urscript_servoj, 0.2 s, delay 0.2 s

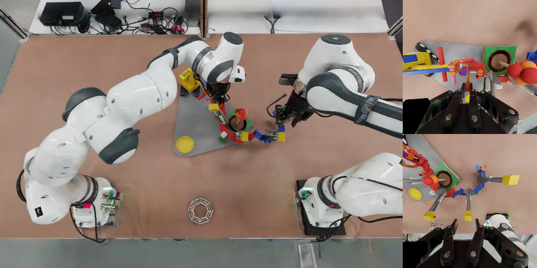R joints 36 -32 -2 -147 11 104 31, 235 -311 303, -27 4 -96, -1 -100 -4, 48. L joints -68 43 20 -71 -15 103 0, 404 -39 181, -10 11 -99, -72 -69 0, 11. Camera -83 20 1058, 34 0 -94, 0 -100 0
servoj([0.6208, -0.5661, -0.0287, -2.5708, 0.1867, 1.8113, 0.5475]) # right
rq_move(111) # right
servoj([-1.1952, 0.7591, 0.3544, -1.2446, -0.2666, 1.8006, -0.0083]) # left
rq_move(221) # left

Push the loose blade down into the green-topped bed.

rq_move(109) # right
servoj([-1.1951, 0.7549, 0.3539, -1.2480, -0.2665, 1.7900, -0.0095]) # left
rq_move(255) # left
